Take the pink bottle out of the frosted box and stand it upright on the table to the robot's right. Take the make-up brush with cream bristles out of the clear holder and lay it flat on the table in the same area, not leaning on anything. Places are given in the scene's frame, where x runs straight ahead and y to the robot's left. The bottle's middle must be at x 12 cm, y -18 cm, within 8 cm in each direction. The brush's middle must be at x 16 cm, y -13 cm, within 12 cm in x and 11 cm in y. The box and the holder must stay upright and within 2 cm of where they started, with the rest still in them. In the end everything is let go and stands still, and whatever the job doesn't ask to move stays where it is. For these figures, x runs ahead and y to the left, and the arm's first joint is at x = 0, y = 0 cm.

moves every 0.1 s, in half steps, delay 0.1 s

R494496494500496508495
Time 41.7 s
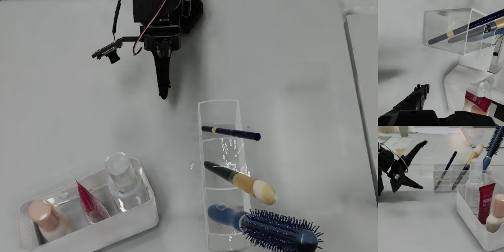C563 R484657338500565424489576564115

R489496489503494518495
R471484478504486536481
R456476468505482552484
R444472463511478561471
R436470463515476565480
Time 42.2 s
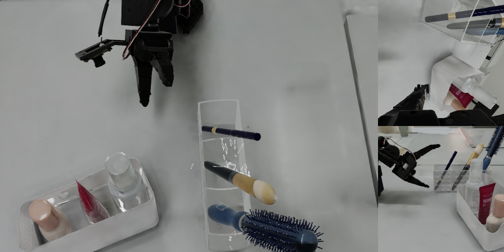C563 R478651332489563423457567561093

R430468456519476565470
R426468454521472563480
R431472442519474555475
R437474433518474547485
R450484429516478535485
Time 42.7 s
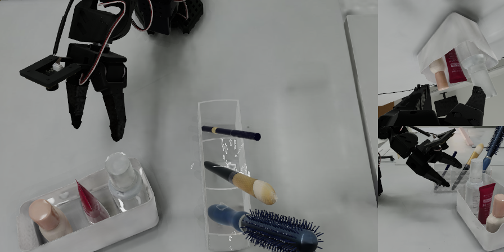C563 R460642318471562427416520550052

R462490430513482525492
R477498451511486515493
R486500471508492508500
R493504488506496504500
R498508498
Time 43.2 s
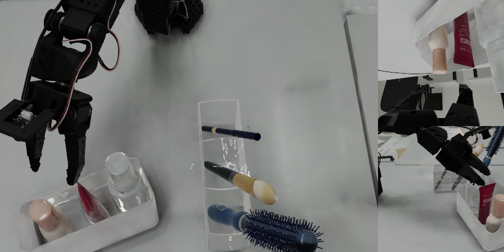C563 R453638304469560426408502540039

R498506502
R498508504
R500508504
R500510504
R500508504
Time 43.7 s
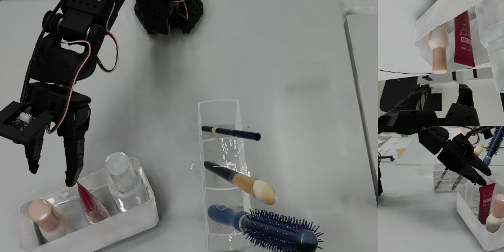C563 R453638304469561427408501539039

R498504502
hold
hold
hold
hold
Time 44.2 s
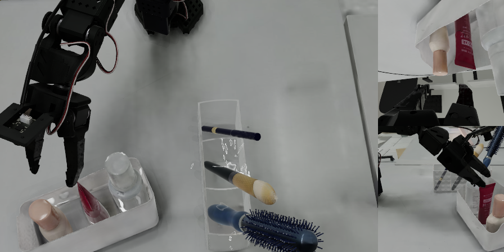C563 R453639304469562428408500539039

R496506494
R495512488
R487522475
R478530463496502502500
R480532461
R486526465
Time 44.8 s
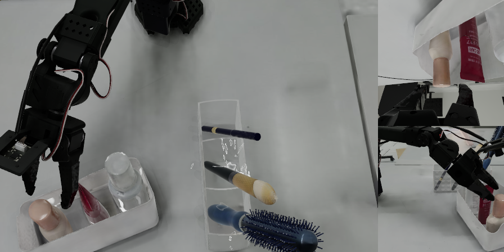C563 R450646299469563429408500540039

R499512474496498502495
R511502483498496502495
R511496489
R508496492496496502500
R510498495498496500475
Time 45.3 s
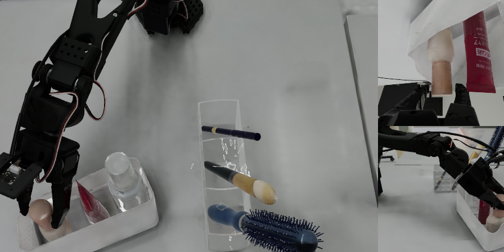C563 R448648295469562428408500540034

R510496495498496500475
R508494494498496500484
R508494494498498500485
R508488496496498500485
R508478498496498502490
R510458503490498503490
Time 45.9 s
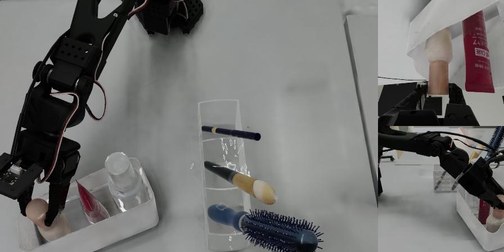C563 R449648295469562428408500539025

R510436505486498505490
R508422504482498507490
R508424504482498507490
R506438502484498505490
R506452500488498505490
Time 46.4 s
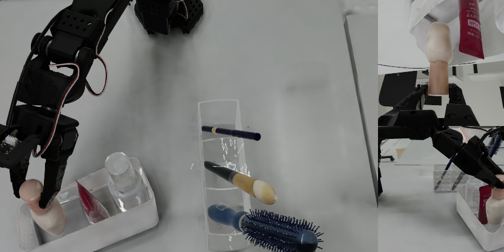C563 R450636297468555423408500539025

R506472498492498504490
R504478498492498502490
R504482498494498502490
R504484498
R506482496494498502490
R504484498494498502490
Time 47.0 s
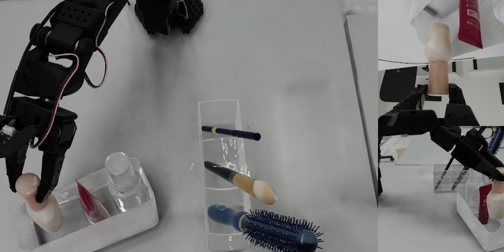C563 R450633297467554422408500539025

R504488498
R502494500
hold
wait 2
R493500514502504498490
R485500527504508498490
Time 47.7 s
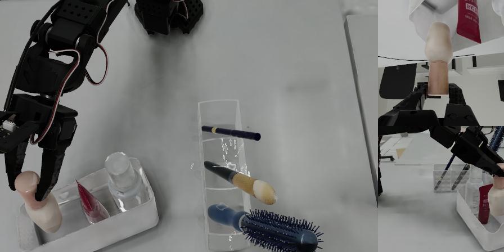C563 R451631297467552421408500539025

R469504558510516495490
R455508586517526491490
R456510604515530491490
R468514608510530493490
R482522611508530492490
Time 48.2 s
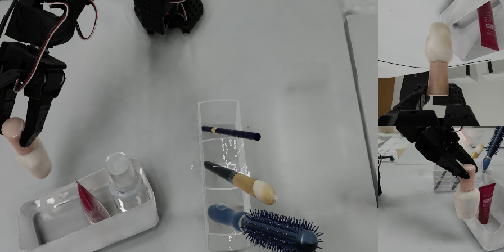C563 R444631315458559431415501553025

R492526614504530494490
R500534612502530496490
R502538608502534498490
R481550599502540496490
R457556590502548498490
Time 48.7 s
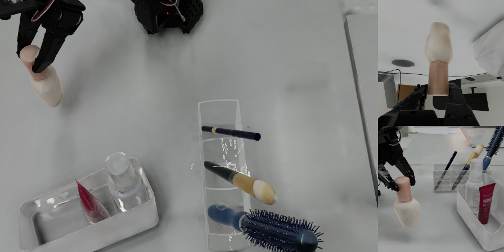C563 R443638343442562446433501574025

R463554562502536498490
R478548537500522498490
R489532517500510498490
R497522510502504496490
R495512510502506498520
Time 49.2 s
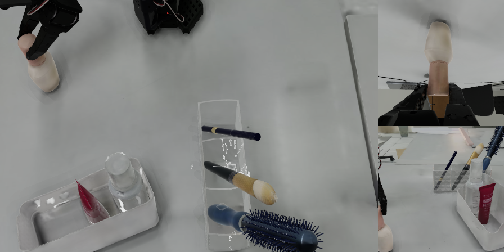C563 R436648354432562460450502587025

R493508514500508498520
R495508512502506496515
R500510508
R500510506
R500510506
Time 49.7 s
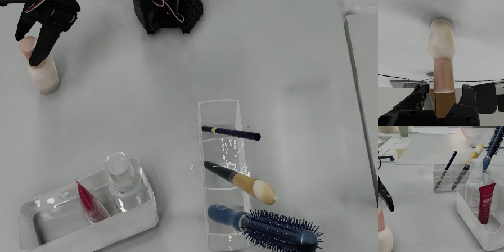C563 R435647355431561461452502588043

R502510506
R500510506
R500506504
R502506502
R500504500
R500504500
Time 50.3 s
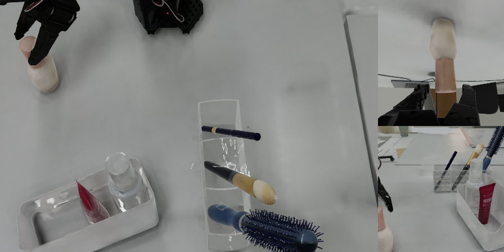C563 R435648356430561462453502588043

hold
hold
hold
R508492504
R514484509
R527458513
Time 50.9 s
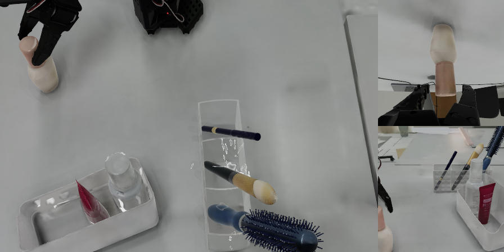C563 R437648357432564463453502588043

R539442516498498504500
R537446474500474508500
R540466430504450504500
R549482414508440500500
R555490413510438501500
